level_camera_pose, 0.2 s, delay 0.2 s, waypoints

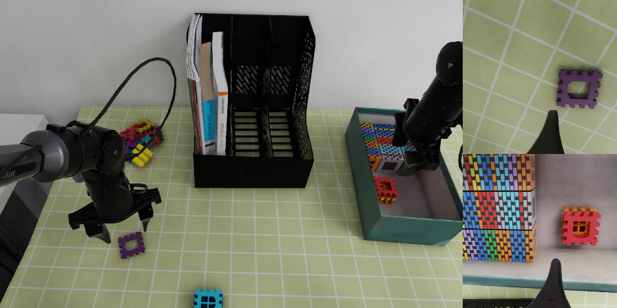R 331 491 414, 0 100 8, -8 8 -99, 62. L -184 563 297, -1 100 -3, 92 3 38, 57. Camera 629, 1 76 65, 100 -1 0
R583623353500600508492508401062 L454641324499600497592503538057

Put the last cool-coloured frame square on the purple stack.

R583623353500600506492506400063 L453651324499600498593502538056
